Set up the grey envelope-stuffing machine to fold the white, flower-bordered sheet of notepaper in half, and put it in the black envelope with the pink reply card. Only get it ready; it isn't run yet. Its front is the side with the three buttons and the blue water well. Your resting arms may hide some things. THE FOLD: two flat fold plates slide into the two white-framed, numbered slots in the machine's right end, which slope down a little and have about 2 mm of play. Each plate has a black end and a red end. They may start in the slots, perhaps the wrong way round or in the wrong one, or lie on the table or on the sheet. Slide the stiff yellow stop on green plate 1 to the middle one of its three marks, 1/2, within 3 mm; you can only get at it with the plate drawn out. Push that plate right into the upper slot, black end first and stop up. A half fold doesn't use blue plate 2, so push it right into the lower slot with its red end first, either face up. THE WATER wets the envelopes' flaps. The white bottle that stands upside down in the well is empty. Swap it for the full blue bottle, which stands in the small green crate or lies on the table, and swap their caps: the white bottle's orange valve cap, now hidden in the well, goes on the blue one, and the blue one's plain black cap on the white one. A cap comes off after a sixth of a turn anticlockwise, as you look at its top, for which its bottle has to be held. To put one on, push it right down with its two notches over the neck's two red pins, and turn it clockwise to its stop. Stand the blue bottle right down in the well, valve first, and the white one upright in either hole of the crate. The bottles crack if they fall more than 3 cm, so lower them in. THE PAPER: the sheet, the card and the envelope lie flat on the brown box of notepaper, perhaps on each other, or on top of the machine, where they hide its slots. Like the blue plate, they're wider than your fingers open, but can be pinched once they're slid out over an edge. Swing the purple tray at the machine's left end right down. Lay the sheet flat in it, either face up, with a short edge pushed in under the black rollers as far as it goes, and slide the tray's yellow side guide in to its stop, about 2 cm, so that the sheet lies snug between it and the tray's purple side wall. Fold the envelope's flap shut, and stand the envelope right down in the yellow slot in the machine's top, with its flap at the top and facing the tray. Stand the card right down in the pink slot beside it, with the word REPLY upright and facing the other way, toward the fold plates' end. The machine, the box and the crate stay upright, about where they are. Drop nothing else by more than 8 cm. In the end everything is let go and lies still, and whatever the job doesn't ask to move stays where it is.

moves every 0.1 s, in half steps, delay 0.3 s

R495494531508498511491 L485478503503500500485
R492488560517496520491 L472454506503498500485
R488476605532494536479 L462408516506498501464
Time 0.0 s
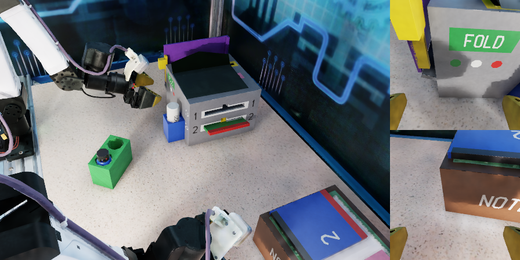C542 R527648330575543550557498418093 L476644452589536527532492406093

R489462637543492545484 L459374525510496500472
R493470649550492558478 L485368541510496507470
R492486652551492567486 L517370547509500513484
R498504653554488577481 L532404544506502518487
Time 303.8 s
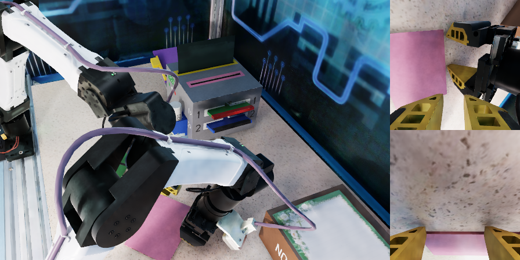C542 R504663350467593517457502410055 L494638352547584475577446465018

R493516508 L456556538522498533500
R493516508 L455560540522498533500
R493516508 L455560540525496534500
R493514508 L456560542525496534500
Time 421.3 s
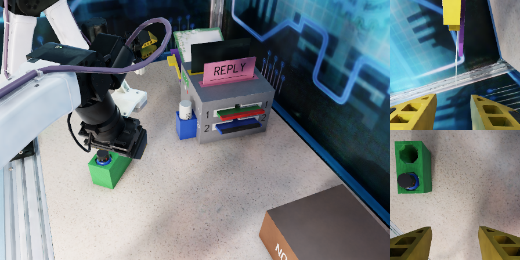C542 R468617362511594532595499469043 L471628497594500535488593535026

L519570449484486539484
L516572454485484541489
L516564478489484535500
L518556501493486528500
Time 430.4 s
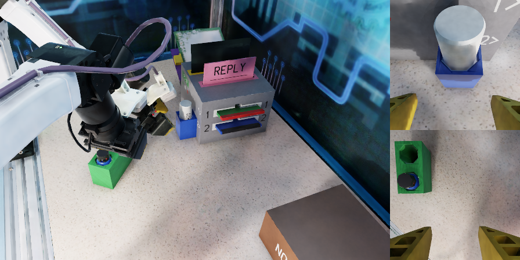C542 R468617362511594532595499469043 L488652426571566525532502405071

L551502502499506488500
L542496499499508488500
L534490495499508488500
L527486493497508490500
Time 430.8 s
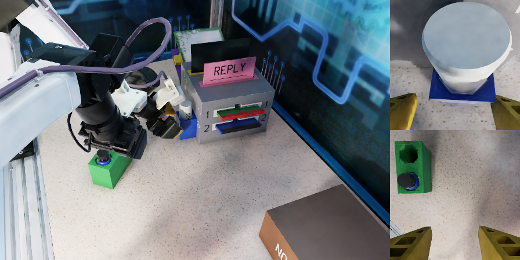C542 R468617362511594532595499469043 L494655428571565527533502406071

L526486491498508491500
L523488491498508491500
L523490491498508491500
L517494493498508494500
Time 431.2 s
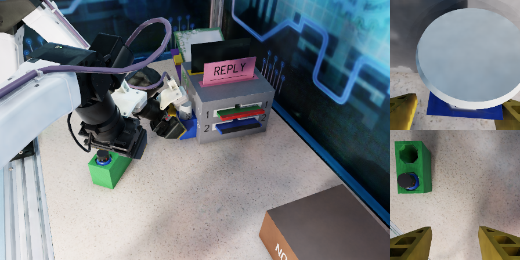C542 R468617362511594532595499469043 L495655428572564527534502406071

L514494495499506496500
L508494497
L506496498
hold
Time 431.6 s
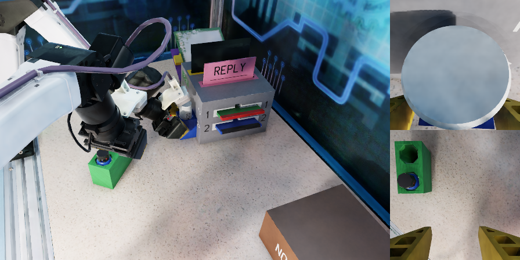C542 R468617362511594532595499469043 L497654427575562524531500405071

hold
hold
hold
L498502501500498500460
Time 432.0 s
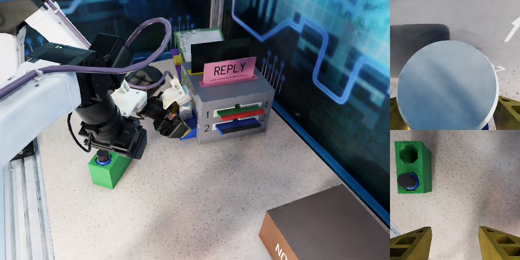C542 R468617362511594532595499469043 L498653427576561523530500404071

L498502501500498500460
L498502501500498500460
L497500502500498500460
L497502502500498500460
L498502501500498500460
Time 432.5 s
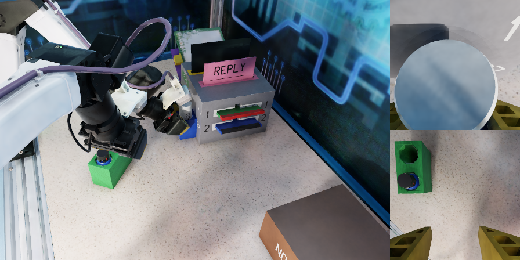C542 R468617362511594532595499469043 L498654427576561523529500404046

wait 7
L492500499
L486500498500494500490
L479500495500492500490
L474500499500490500490
L469500495500488500490
L462500493498488501490
L459500491498486501490
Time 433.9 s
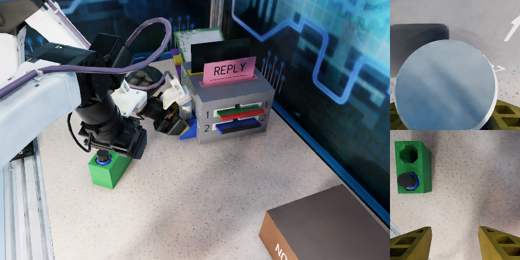C542 R468617362511594532595499469043 L498654427576561524530500405046

L453500490498484504490
L449500488496484505490
L445500489496482505490
L447500492496484505490
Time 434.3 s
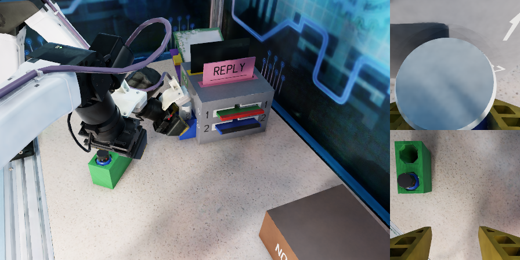C542 R468617362511594532595499469043 L498653426577559525531500405046

L442500493498484507490
L440500492496484508490
L442500493496484508490
L446500497496486508490
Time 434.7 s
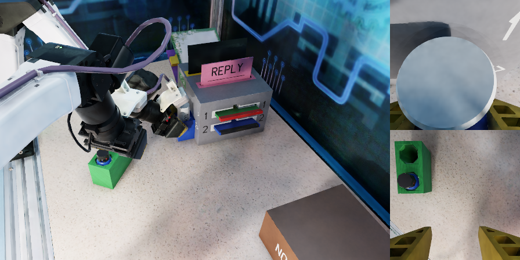C542 R468617362511594532595499469043 L497653425577558527533500406046

L450500499496486508490
L451500501496486508490
L451500501496488508490
L451500501496488508490
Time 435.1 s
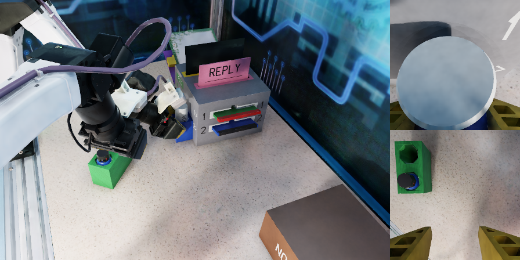C542 R468617362511594532595499469043 L496653424577558528534500406046

L451500501496488508490
L451500501496486508490
L453500500496486508490
L453500500496488508490
L452500503496488508490
L453500500496488508490
L453500500496488508490
L453500500496488508490
L453500500496488508490
L453500500496486508490
L500500500500500500490
hold
hold
hold
hold
L500500500
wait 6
L494498499
L487498499
L483498500500498500490
L477498499
L474498499
L473498500
L472496498498496501490
L470496500
L467496499500494503490
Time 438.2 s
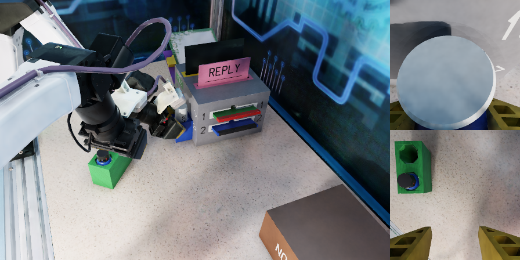C542 R468617362511594532595499469043 L495653424577557528534500406046

L464496499500494503490
L463496500500494503490
L462496498500494503490
L460496500498492504490
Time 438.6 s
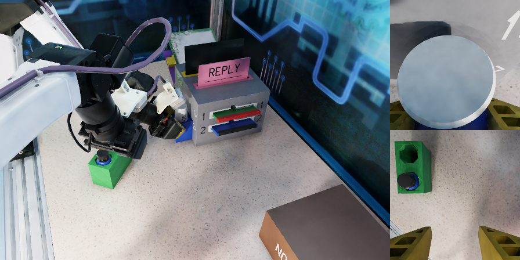C542 R468617362511594532595499469043 L495653424577557528534500406046

L457496499498492504490
L457496499498492504490
L454494499498492504490
L454494499498492504490
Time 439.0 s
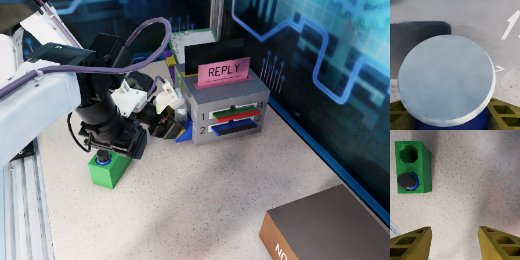C542 R468617362511594532595499469043 L495653424578556528534500406046

L453494500498490504490
L454494501499490506490
L456494500499490506490
L454494501498490507490
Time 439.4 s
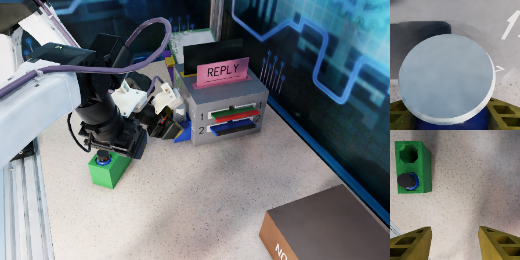C542 R468617362511594532595499469043 L494653424578556528534500406046

L454494501498490507490
L452494503498490507490
L452492503499490506490
L454492504499490506490
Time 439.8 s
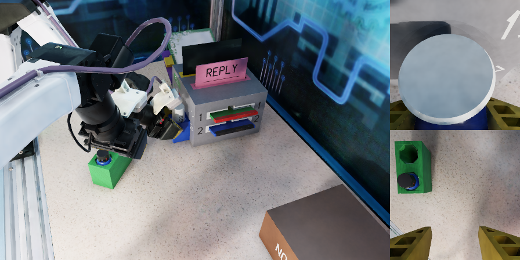C542 R468617362511594532595499469043 L493653424578556528534500406046

L456492505498488504490
L459492505498488504490
L462492506498490504490
L462492506498490504490
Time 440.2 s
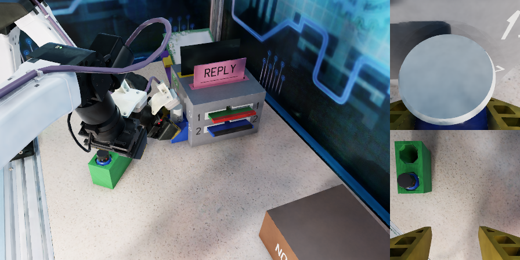C542 R468617362511594532595499469043 L492653423578556528534500406046

L462492506498488504490
L462492506498490504490
L462492506498490504490
L462492506498488504490
L462492506498490504490
L462492506498488504490
L462492506498488504490
L462492506498490504490
L462492506498490504490
L462492506498488504490
L471494504498492504490
L478496504500494503490
L487496502498498501490
L496498501500500500490
L494498499
L494498499
L494498499500500500524
L494498499500500500524
L494498499500500500522
L494498499
L494498499
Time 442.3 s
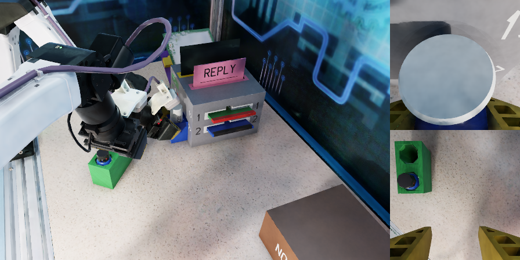C542 R468617362511594532595499469043 L492653423578556528534500406068

L496498498
L486486495
L481474491
L473464490
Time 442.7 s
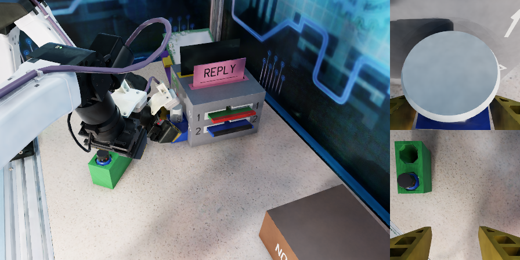C542 R468617362511594532595499469043 L492654424577556528534500406069

L469462491
L466458495
L466456498502498509500
L467446499502498509500
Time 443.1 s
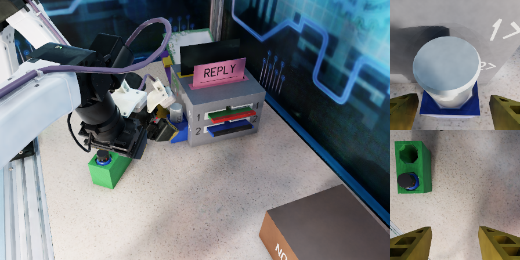C542 R468617362511594532595499469043 L490648421580553527533498406069

L470438500502498509500
L469428505502502503500
L469420512503506498500
L460422534508514484494
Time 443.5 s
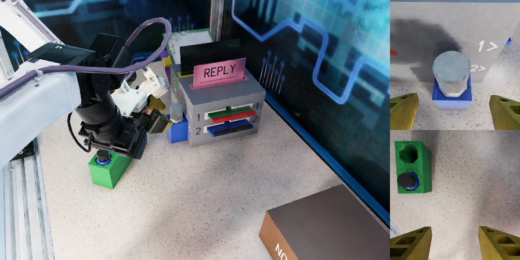C542 R468617362511594532595499469043 L485640421580554527533498406069

L454432549511524475494
R481516524498492501500 L446448562515532467491
R463532547494484502500 L456442555516540458494
R432560580490474503500 L471426538517546453493
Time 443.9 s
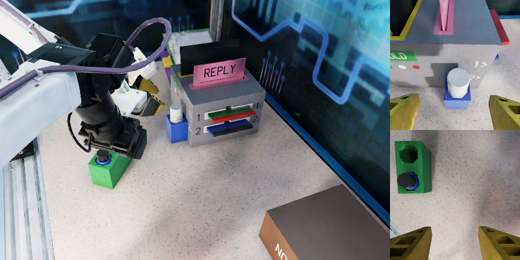C542 R468617362511594532595499469043 L479627425585546526531496405064

R416578601490468503500 L479414525519550449495
R422570600494472502500 L494426499516544461500
R432558587498476501500 L502446476514536472500
R465526560503488500500 L508460464510530483500
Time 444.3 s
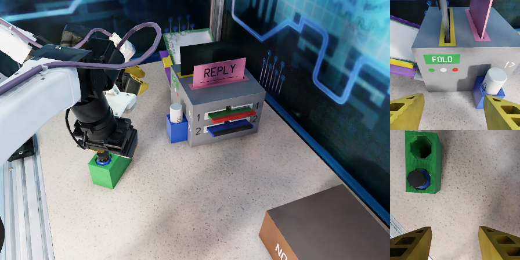C542 R458627370505597525598499482043 L470623440593530521523496403055

R487504539507496500500 L506472471509522488500
R501490524507500500500 L505478479507516492500
R503490518507500500500 L503480483507514492500
R502490516 L502484489505510494500
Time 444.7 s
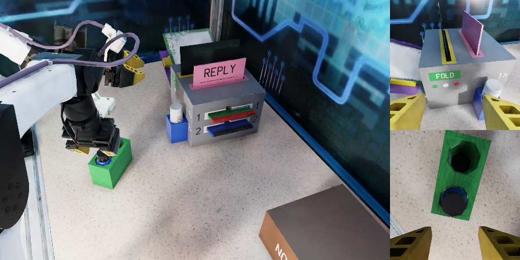C542 R449636378502598521600500492043 L470619439597521513513497401054

R502492513 L501488492504506495500
R502492513 L502494496
R502496509
R501500504
